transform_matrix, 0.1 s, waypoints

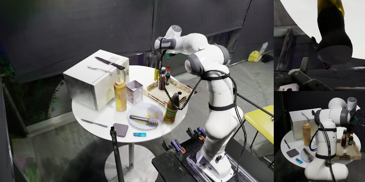R 770 -152 240, 50 -4 -87, 11 99 1, 89. Camera -372 732 1031, 67 -39 -63, -50 -86 0
matrix: -0.859 0.111 0.499 0.770 0.103 0.994 -0.043 -0.152 -0.501 0.014 -0.865 0.240; gripper: 0.089

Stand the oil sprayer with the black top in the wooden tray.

matrix: -0.764 0.472 0.440 0.766 0.410 0.882 -0.233 -0.147 -0.498 0.002 -0.867 0.236
